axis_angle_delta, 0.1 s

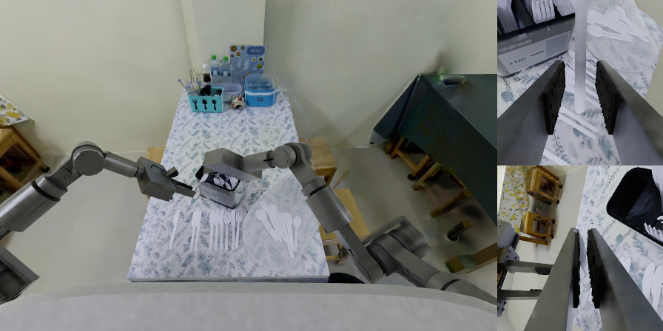R 573 139 250, 36 71 -61, 20 -69 -69, 5. L 519 201 205, 14 -66 -73, -81 -50 30, 24. Base. Head 0 49. Camera 61 2 868, 66 0 -76, 0 -100 0

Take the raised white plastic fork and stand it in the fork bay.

right position: 1.0 0.0 3.9; rotation: -0.54 -0.77 0.35 12.0; gripper: 0.2
left position: -0.3 1.3 1.4; rotation: 0.12 -0.66 -0.74 0.2; gripper: 2.4
base: 0.0 0.0 0.0
head: 0.0 -0.1
